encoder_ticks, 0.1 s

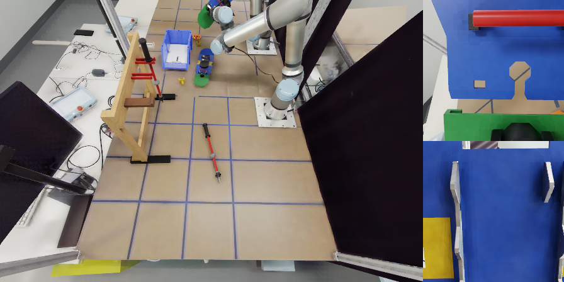R joints 46 -73 100 -5 -60 120, 348 -337 399, -20 92 32, 69 -10 71, 69. L joints -120 -111 -108 9 51 71, 452 -230 309, 28 -88 -38, -69 10 -72, 30. Camera 453 1085 914, -2 -47 -88, -100 -1 3
2566,1216,3186,1992,1368,3409,69,677,783,819,2148,2633,2859,30

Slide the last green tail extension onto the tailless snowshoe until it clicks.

2566,1216,3186,1992,1368,3409,30,664,798,818,2137,2652,2852,0
